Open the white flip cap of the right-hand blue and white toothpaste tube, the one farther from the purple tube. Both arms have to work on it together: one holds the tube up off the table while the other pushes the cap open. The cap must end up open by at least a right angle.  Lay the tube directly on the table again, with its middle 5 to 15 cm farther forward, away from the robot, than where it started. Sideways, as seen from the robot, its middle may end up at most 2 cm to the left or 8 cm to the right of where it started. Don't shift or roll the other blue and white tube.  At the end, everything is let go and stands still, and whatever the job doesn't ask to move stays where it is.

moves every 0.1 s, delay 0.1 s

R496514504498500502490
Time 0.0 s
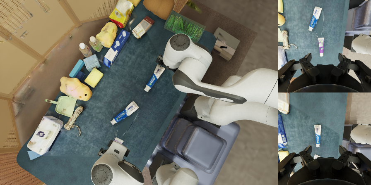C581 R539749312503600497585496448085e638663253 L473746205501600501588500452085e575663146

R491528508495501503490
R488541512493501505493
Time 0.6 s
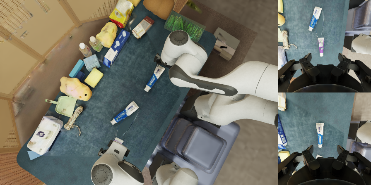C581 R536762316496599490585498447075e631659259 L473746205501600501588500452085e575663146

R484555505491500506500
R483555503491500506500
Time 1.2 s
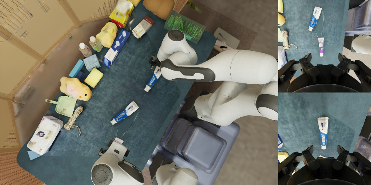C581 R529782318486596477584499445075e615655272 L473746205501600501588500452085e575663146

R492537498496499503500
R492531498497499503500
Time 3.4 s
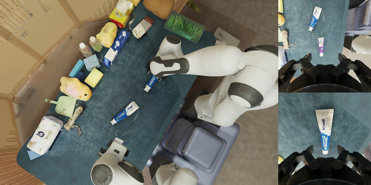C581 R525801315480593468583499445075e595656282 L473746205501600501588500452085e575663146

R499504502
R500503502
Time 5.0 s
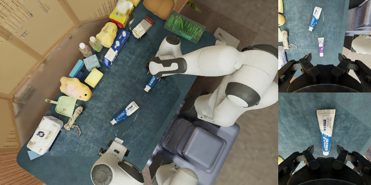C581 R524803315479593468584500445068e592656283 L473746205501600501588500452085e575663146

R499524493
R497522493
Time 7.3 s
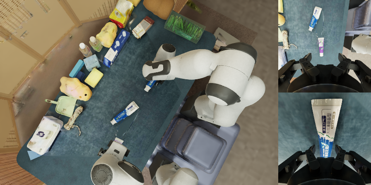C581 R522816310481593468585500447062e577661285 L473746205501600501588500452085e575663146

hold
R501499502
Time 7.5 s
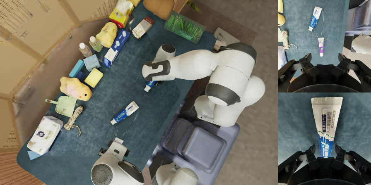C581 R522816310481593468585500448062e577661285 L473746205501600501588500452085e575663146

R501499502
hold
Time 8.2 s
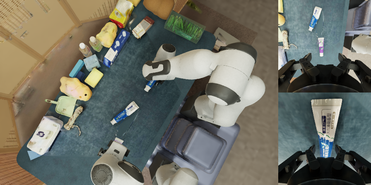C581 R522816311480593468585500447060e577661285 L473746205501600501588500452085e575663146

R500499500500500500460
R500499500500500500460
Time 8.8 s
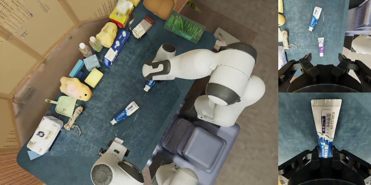C581 R522816311480593468585500447031e577661285 L473746205501600501588500452085e575663146

R500500499500500500469
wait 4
R499492500499500501490 L503505514
R498484502498500501490 L505510528501500499500
R497476503497500502490 L508515541502500499500
R495470506496500502490 L509520550502500498500
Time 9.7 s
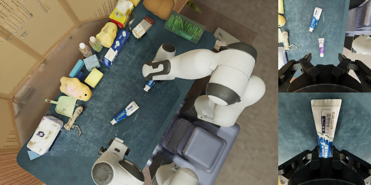C581 R522815311481593468585500447031e578661285 L474747208501600502587500451085e575662146

R492467507495501503490 L510523553502500498500
R491466509494501503490 L509523553502500497500
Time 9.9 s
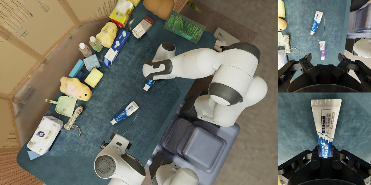C581 R521812312480593468585500448031e580660285 L475749214501600503587501451085e573661147

R490469512494501503490 L509522552502500497500
R489472514493501502490 L508521552503500497500
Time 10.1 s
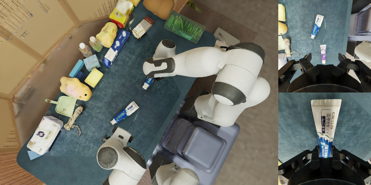C581 R519809314478592467585501447031e583659285 L477752221501600504587501450085e569660149

R489474515494501502490 L508520553503499497500
R488477516494501502490 L508520553503499497500
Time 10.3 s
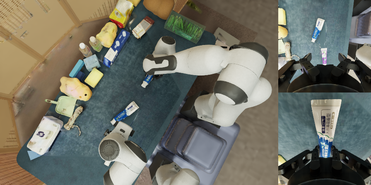C581 R517806316477591465585501447031e584659285 L478754228502600505586501450085e566658151

R487480517494500501490 L508521554502499497500
R487482517494500501490 L509521554502500497500
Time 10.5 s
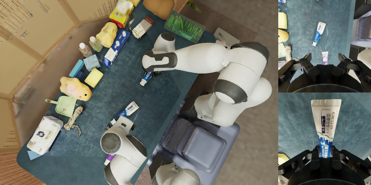C581 R515803318475590464585502447031e585659286 L480757234502600506586501450085e562657154

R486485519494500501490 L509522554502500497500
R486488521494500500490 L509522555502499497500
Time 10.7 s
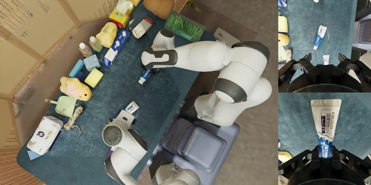C581 R513801320474589463585503447031e585659286 L481759241503600507586501449085e559656157

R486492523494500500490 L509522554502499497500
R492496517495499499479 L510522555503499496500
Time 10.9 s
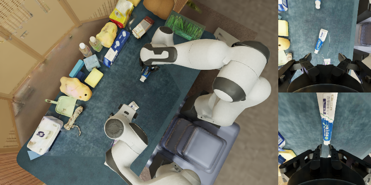C581 R510798323472588461584503446017e584659287 L482762248503600508586501449085e555655161

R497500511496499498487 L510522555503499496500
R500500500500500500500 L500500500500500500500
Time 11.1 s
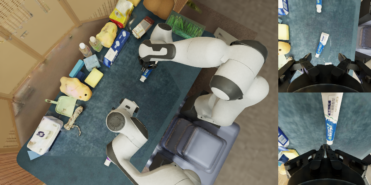C581 R508798326471587460584503446002e583660288 L484764255504599509586501449085e551655164

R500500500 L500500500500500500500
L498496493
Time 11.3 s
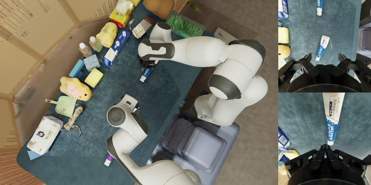C581 R508798326472587460584503446001e582660289 L484766258505599510586501448085e549654167

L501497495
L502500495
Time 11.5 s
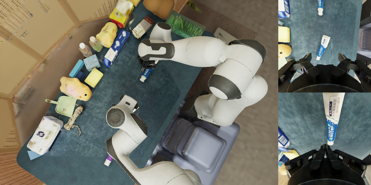C581 R508798326472587460584503446001e582660289 L484765258504599510586502449085e549654166

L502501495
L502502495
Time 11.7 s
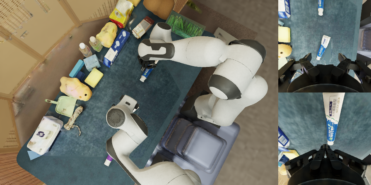C581 R508798326472587460584503446001e582660289 L484765258504599510586502449085e549654166

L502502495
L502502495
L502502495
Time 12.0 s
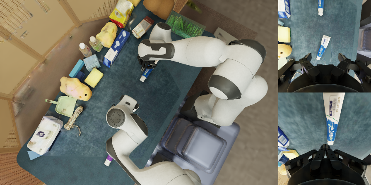C581 R508798326472587460584503446001e582660288 L484765258504599510586502449085e549654166

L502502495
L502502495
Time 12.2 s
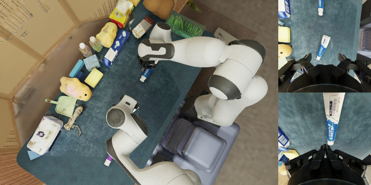C581 R508798326472587460584503446001e582660288 L484765258504599510586502449085e549654166

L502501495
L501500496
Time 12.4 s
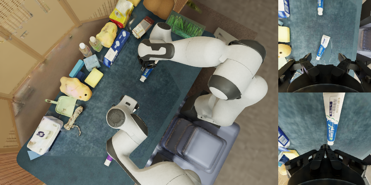C581 R508798327472587460584503446001e582660288 L484765257504599510586501449085e549654166

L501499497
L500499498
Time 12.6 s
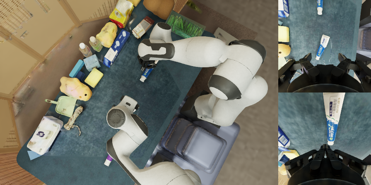C581 R508798327471587460584503446001e582660288 L484765257504599510586501449085e549654166

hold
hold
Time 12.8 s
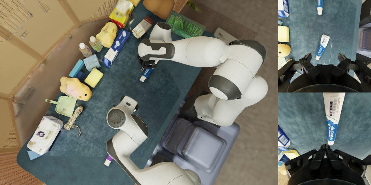C581 R508798327471587460584503446001e582660288 L484765257504599510586501449085e550654166

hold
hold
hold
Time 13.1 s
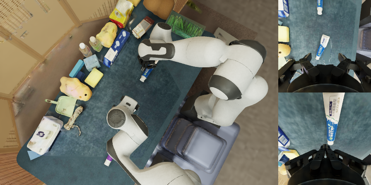C581 R508798326471587460584503446001e582660288 L484765257504599510586501449085e550654166

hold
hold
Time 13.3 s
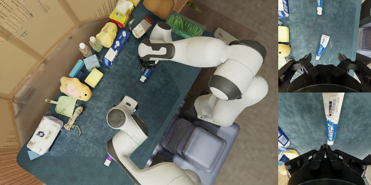C581 R508798326471587460584503446001e582660288 L484765257504599510586501449085e550654166

R506502504502499498540
R513504507503499496540
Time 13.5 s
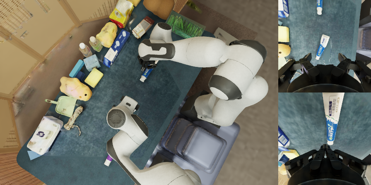C581 R508798326471587460584503446003e582660288 L484765257504599510586501449085e550654166

R519508510505498495540
R523512511506498493540
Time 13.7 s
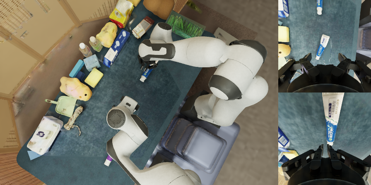C581 R509798327472588462584503446017e582660288 L484765256504599510586501448085e550654165

R524515511506498493540
R524517511506498492532
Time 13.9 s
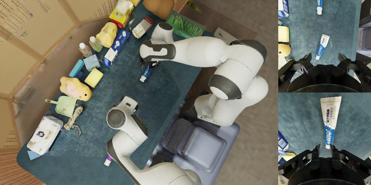C581 R512800329475590464585503447034e582660288 L484765256504599510586501448085e550654165

R515523504505499494523
R507527499503499495515
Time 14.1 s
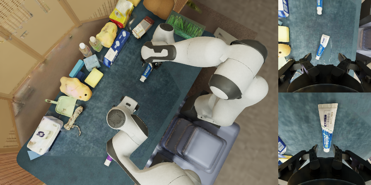C581 R516802330477591466586502448051e582660289 L484765256504599510586501448085e550654165

R501530495502499496507
R496530494501499497500
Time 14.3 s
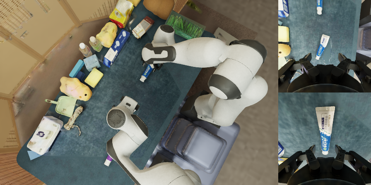C581 R517804330479592467585502448062e581661289 L484765256504599510586501448085e550654165

R495528495
R494525497
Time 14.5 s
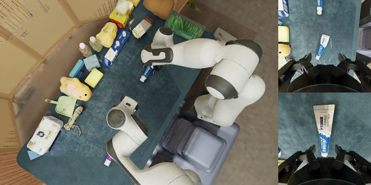C581 R517808328479592468586501448062e579662289 L484765256504599510586501448085e550654165

R494520499
R493518500
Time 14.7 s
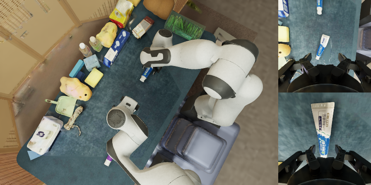C581 R517810327480593468586501448062e577663290 L484765256504599510586501448085e550654165

R492516500
R492516500
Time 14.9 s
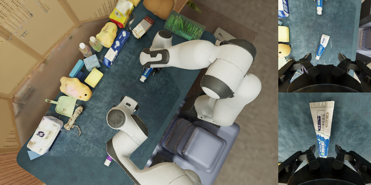C581 R517812327480593468586500448062e576663290 L484765256504599510586501448085e550654165

R491516500
R491514502
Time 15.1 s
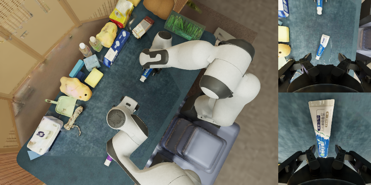C581 R517813326480593468586500448062e575664290 L484765256504599510586501448085e550654165

R492512503
R492510504
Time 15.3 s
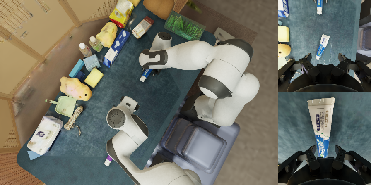C581 R517814326480593468586500448062e574664290 L484765256504599510586501448085e550654165

R492508504
R492508504
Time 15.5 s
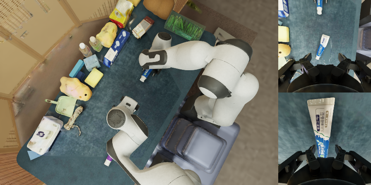C581 R517814326480593468586500448062e574664290 L484765256504599510586501448085e550654165

R492508503
R492508503
R492508503
R492508503
R492508504
R494507504
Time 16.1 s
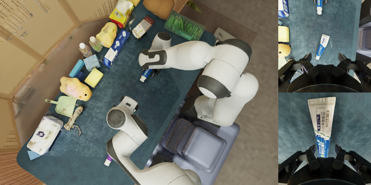C581 R516815326480593468586500449062e573664290 L484765256504599510586501448085e550654165

R496506504
R498504503
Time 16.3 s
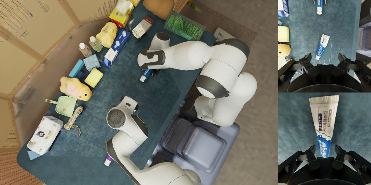C581 R516816326481593468586500449062e572665291 L484765256504599510586501448085e550654165

R498502503
R498501502
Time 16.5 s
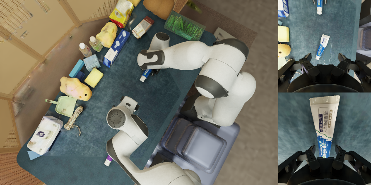C581 R515816326481593468586500449062e571665291 L484765256504599510586501448085e550654165

R498501502
R499501502
R499501502
R499501502
R499501502
R499501502
R499501502
R500501502
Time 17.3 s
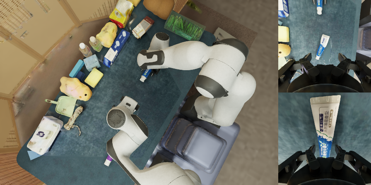C581 R515816326481593468586500449062e571666291 L484765256504599510586501448085e550654165

hold
hold
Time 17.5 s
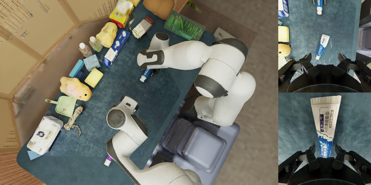C581 R515816326481593468586500449062e571666291 L484765256504599510586501448085e550654165

hold
hold
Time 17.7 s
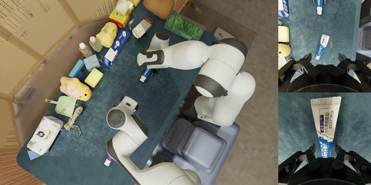C581 R515816327481593468586500449062e571666292 L484765256504599510586501448085e550654165

hold
R500500500499500500460
R500500500499500500460
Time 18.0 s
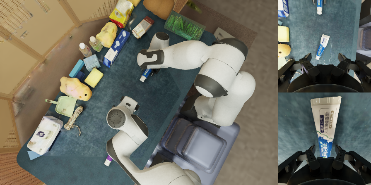C581 R515816327481593468586500449060e571666292 L484765256504599510586501448085e550654165

R500500500499500500460
R500500499499500500460
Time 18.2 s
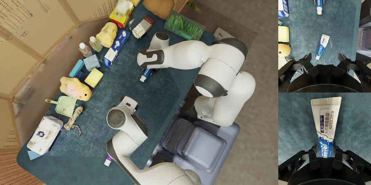C581 R515817327481593468586500449045e571666292 L484765256504599510586501448085e550654165

R500499498499500500460
R500500498499500500466
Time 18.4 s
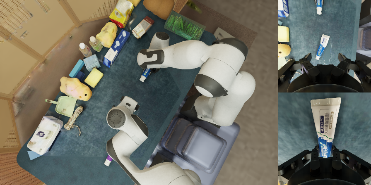C581 R515816327481593468586500449032e571666292 L484765256504599510586501448085e550654165

R500500498499500500469
R500500498499500500470
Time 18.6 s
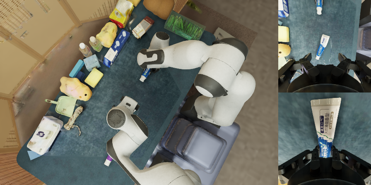C581 R515816327481593468586500449030e571666292 L484765256504599510586501448085e550654166

R500500498499500500470
R500500498
R500500498
R500500498
R500500498
R500494498 L503505514
R500488498497500501490 L505510528501500499500
R499484498497500501490 L506513535
R499479498496500502490 L506517546502500499500
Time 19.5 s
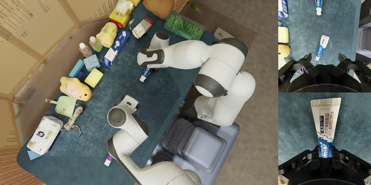C581 R515816327480592467586500448030e571666292 L486766258505599509586501448085e549654167

R499474499496500502490 L505519551503500498500
R500472500497500502490 L503518549503500498500
